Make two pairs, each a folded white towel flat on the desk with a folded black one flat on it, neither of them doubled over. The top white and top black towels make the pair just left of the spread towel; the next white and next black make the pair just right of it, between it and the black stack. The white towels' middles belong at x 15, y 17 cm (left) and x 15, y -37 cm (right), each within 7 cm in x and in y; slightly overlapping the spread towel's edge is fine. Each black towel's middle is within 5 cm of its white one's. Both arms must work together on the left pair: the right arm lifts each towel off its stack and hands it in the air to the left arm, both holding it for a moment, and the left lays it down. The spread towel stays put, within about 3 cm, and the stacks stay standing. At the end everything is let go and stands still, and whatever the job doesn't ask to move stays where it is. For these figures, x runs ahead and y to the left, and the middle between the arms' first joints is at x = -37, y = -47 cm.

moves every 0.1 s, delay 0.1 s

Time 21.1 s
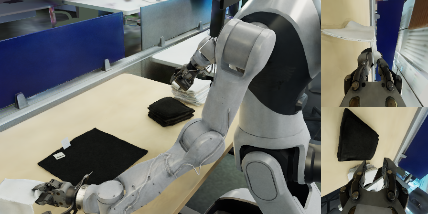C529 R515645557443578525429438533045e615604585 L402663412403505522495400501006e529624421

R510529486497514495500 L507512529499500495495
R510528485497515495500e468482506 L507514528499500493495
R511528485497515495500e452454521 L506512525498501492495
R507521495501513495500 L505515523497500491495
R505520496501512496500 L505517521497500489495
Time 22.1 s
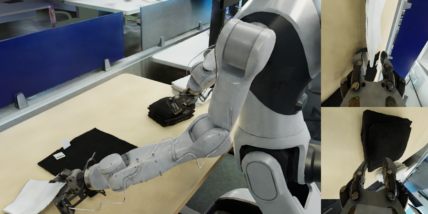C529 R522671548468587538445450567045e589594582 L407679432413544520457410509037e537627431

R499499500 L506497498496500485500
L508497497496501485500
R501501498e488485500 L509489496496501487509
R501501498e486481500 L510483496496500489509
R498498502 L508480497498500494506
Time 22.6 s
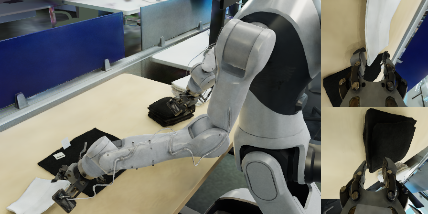C529 R522672548469587538445451568045e586590583 L412678431428568517434426515047e536627430

L506482497
R502501500e489485499 L505486496
R502501500e487481499 L505489497
R499498502 L505492498499500499500
L504493498
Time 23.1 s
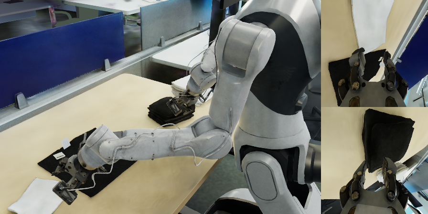C529 R522672548468587538445450567045e583585583 L415670430431570516431429515050e537627429

Re489485498 L503493499e501500506
Re487481497 L503494498e501500507
R498498502 L502493499
L501493498
L501496498
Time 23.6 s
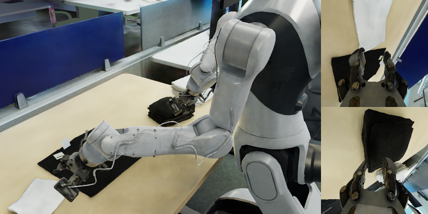C529 R522672548468587538445450567045e580581582 L416668430431571516431430516050e538627431

Re493491497
Re493491497
hold
hold
hold
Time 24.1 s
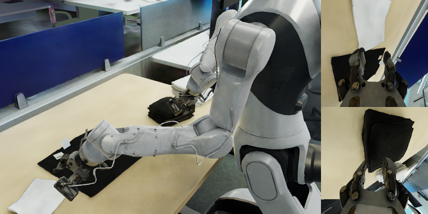C529 R522672548468587538445450567045e579579582 L416667430431571516431429516050e538627430

hold
hold
hold
hold
hold
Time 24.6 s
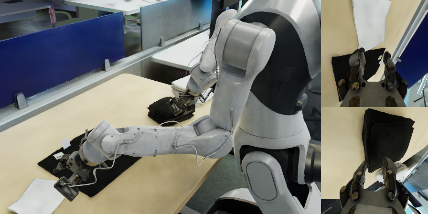C529 R522672548468587538445450567045e579579582 L416667430431571516431429516050e538627430

L498498507501502500500e498500499
L495492525503508503500e498500496
L493484551506517508500e497500493
L497479574509526511500e497499489
L508476590512532512500e496499486
L523474598513536512500e495498484
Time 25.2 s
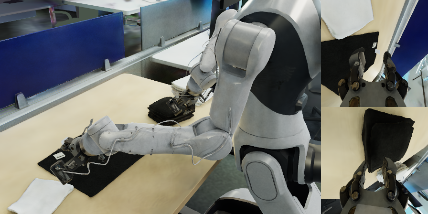C529 R522672548469587538445450567045e579579582 L415659453431559543446419524050e537627427

L542475600514539512500e496498483
L561478594514541512500e496498482
L577483582514541510500e496497481
L586488566514540508500e496496481
L589493547513537506500e495496482
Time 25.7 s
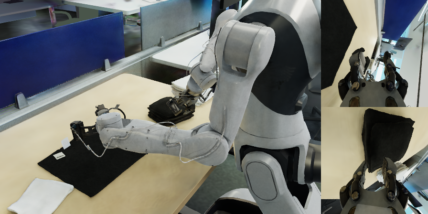C529 R522672548469587538445451567045e579579582 L443645500472527592485404523050e535626419

L585498530512533504500e496496483
L577502517511528503500e497496485
L563504507509522502500e498497488
L547505501506516501500e498497491
L527504499503509501500e499498494
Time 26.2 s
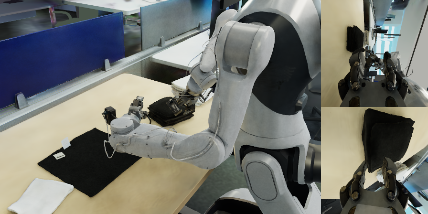C529 R522672548469587538445450567045e579579582 L480642512520505598500400505050e534624412

L511503499500504501500e499499497
L502501499
hold
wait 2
R499503499
R499505499501501500500
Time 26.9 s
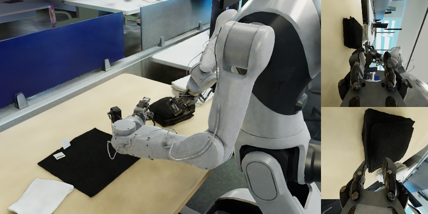C529 R522672548468587538445450567045e578579582 L485643512526505597502400504050e534624410

R499507499
R500508498e492496495
R500508499e492494495
R499505501
R499505501
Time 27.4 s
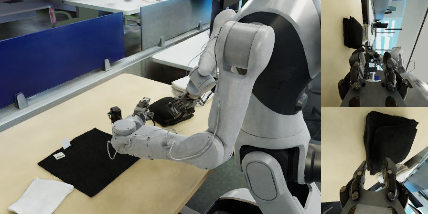C529 R522675548469587539445450567045e576578579 L485643511526505597502400504050e534624410

R500506500
R501508499
R501508499e496499496
R501508499e495498496
R500500500
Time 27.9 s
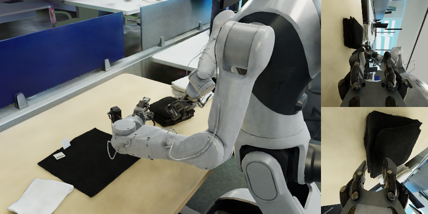C529 R521678548469586539446450567046e575579578 L485643512526505597502400504050e534624410

R500500500
hold
hold
R508502490
R515503481
R510500487502499502500
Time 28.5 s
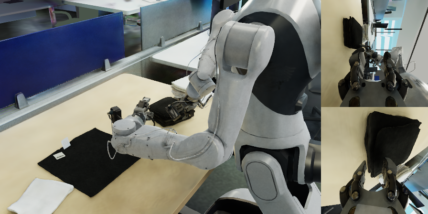C529 R522678547469586540446449567046e573578577 L485643512526505597502400504050e534624410

R500496501505499504500
R494494508507500505500
R492492509507500505500
R495495505504499503460
R498498503501500501460
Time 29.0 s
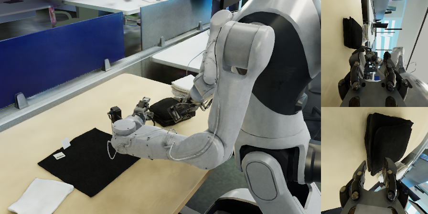C529 R522676547463580547450440562040e570578574 L485643512526505597502400504050e534624410

R500499501500500501467
R500499500500500500486
R500500500500500500489
R500500500500500500489
R500500500500500500489
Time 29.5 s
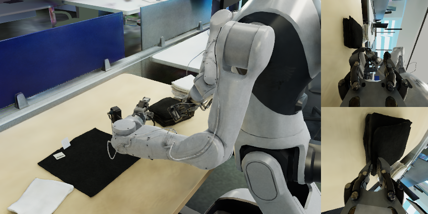C529 R522676547462580547450440562012e570577574 L485643512526505597502400504050e534624410

R499494500
R499488500
R494467501500492500490
R491450501500484500490
R483440502500481502490
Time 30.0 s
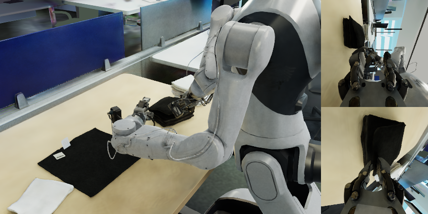C529 R521667547460580544444440558012e571572577 L485643512526505597502400504050e534624410

R480440502500481502490e519449518
R486462502500490501490e512467509
R494484503
hold
hold
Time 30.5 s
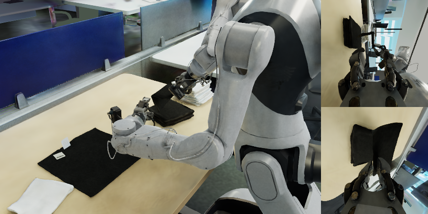C529 R515649548451580535435440546012e577556583 L485643512526505597502400504050e534624410

hold
hold
hold
hold
hold
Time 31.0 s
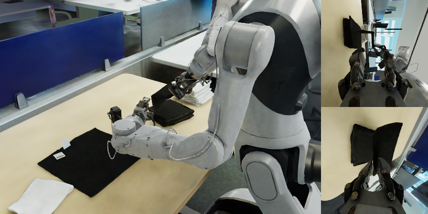C529 R515649548451580535435440546012e577556583 L485643512526505597502400504050e534624411

hold
R491497498500493500490 L503500512
R481494497499486500490 L507500523
R475491499500484501490 L509499530
R475490501500485501490 L509499530501500499500
R476491499500485501490 L508500529e496501512
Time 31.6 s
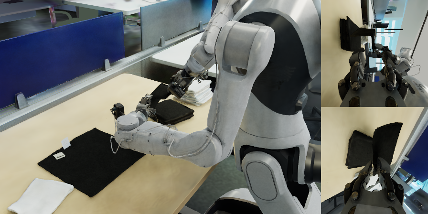C529 R508647546446580524426441533012e579553584 L487643520526505597502400504050e534625414

R478491501500486501490 L508501526e495500510
R485494501500491501490 L505501517
R492497503500497501490 L504501514
R497500501 L503502513
L504501513
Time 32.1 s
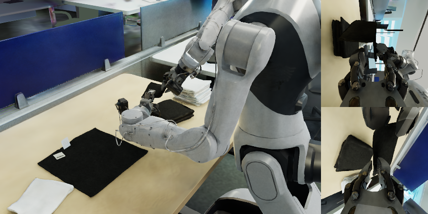C529 R501645545442580514423440521012e581550585 L490643530526504597501400504050e532625419

L503501511
L502501509
L501501506
L500501503500500499460
L500501501500499500460
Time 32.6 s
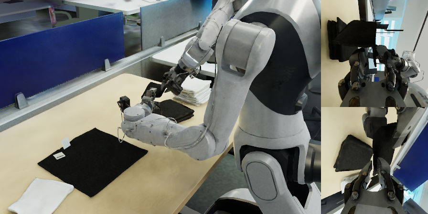C529 R501645545442580514423440520012e581550585 L491643534526504597501400504044e532625422

L500501501500499500462
L501498501501500500481
L501497501502500499487
L500497501501500499487
L500497501501500500488
